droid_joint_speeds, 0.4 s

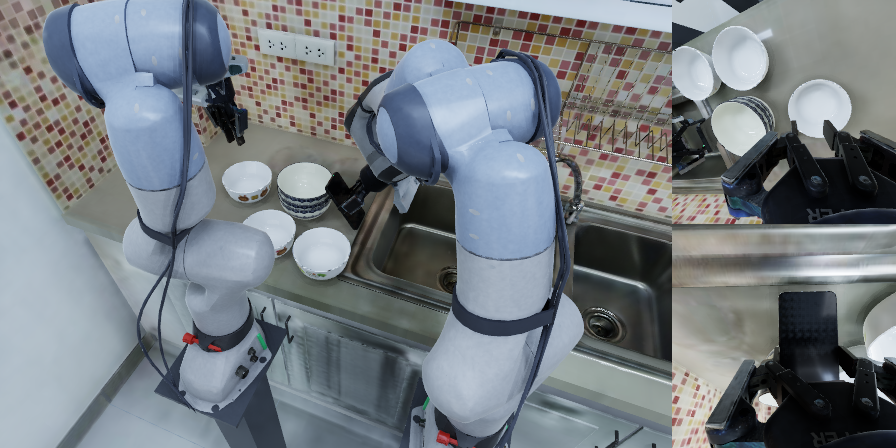R joints 54 20 -18 -128 77 146 -118, 443 150 84, 0 58 -82, -100 0 0, 74. L joints 10 -2 19 -128 -9 118 49, 429 457 213, -6 -19 -98, 26 95 -20, 38. Camera -364 -148 903, 64 26 -73, 37 -93 -1

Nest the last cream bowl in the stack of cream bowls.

[0.00, 0.01, 0.00, 0.00, 0.00, -0.01, -0.02, 0.00, 0.00, 0.00, 0.00, 0.00, 0.00, 0.00, 0.00, 0.57]
